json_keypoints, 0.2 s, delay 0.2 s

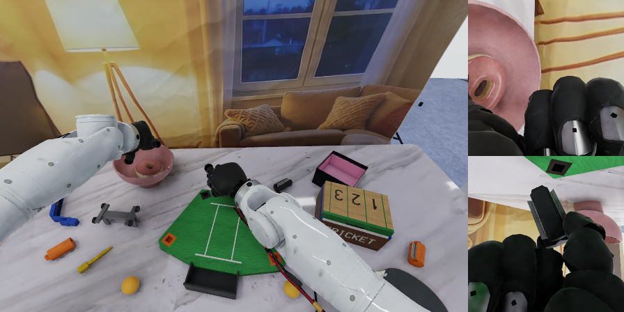R 566 57 123, 28 50 -82, -94 -4 -35, 29, tips -57 -110 191, -45 -149 201, -50 -116 104, -25 -109 113, -14 -106 107. L 699 325 161, 32 56 -76, 87 -49 0, 85, tips -54 87 212, -40 192 218, -23 116 122, -2 110 119, 11 106 111. Camera 164 -9 619, 72 1 -69, 0 -100 -2
{"right": {"points": [532.7, -3.3, 220.4, 589.2, 58.2, 130.9, 543.7, 56.3, 114.1], "thumb": [-56.7, -110.2, 191.0], "index": [-45.4, -148.7, 201.0], "middle": [-49.9, -116.0, 103.8], "ring": [-25.5, -108.8, 112.8], "little": [-14.1, -106.5, 107.4]}, "left": {"points": [660.7, 257.9, 252.4, 744.9, 299.2, 161.0, 653.3, 351.2, 160.7], "thumb": [-53.7, 87.4, 212.4], "index": [-40.1, 192.2, 217.5], "middle": [-23.3, 116.4, 121.8], "ring": [-2.4, 109.5, 119.3], "little": [11.2, 106.1, 111.4]}}

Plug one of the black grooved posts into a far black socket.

{"right": {"points": [555.1, 10.6, 213.9, 593.6, 73.8, 119.0, 574.2, 77.7, 115.8], "thumb": [-56.8, -110.0, 191.1], "index": [-45.5, -148.9, 201.1]}, "left": {"points": [660.7, 257.8, 252.4, 745.8, 298.6, 161.0, 652.6, 351.5, 160.6], "thumb": [-53.4, 87.4, 212.5], "index": [-40.0, 192.2, 217.5]}}
